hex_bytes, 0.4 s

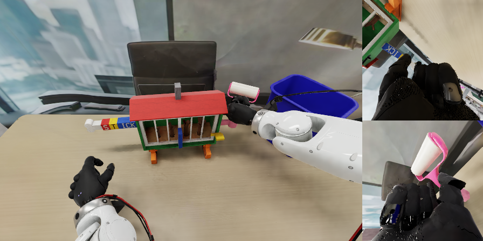R 217 425 485, 39 40 83, 90 2 -43, 22, tips -21 -136 203, -16 -161 196, -21 -125 110, -6 -125 109, 8 -117 98. L -236 474 265, 27 32 91, -96 6 27, 22, tips -12 128 204, -3 157 196, -19 123 108, -9 124 94, 8 116 92. Camera 612, 0 72 69, 100 0 0

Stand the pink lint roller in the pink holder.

80A7F780180080080099B7B484C81D7C37A082E800800800800800800800800800800800800800800800BEE800800800800800800800800800800800800800800800
